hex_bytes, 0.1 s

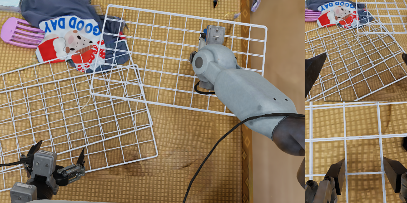R 159 1146 511, 6 90 44, 99 1 -14, 53. L -213 968 209, 15 59 80, 98 0 -19, 101. Camera 1203, 0 95 31, 100 0 0

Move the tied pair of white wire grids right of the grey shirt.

82E85B84D7EE7F980CE34800800800800800800000
